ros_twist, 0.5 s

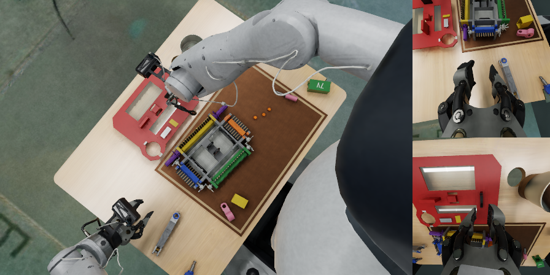R 503 -103 76, 31 -1 -95, -1 -100 1, 25. L 346 232 97, -11 -81 -57, -99 13 0, 30. Camera 224 105 1109, 10 -14 -98, -80 -60 0

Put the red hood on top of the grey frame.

right_twist: {linear: {x: 0.014, y: 0.003, z: -0.045}, angular: {x: 0.00, y: 0.00, z: 0.00}}
right_gripper: {position: 0.025}
left_twist: {linear: {x: 0.000, y: 0.000, z: 0.000}, angular: {x: 0.00, y: 0.00, z: 0.00}}
left_gripper: {position: 0.030}
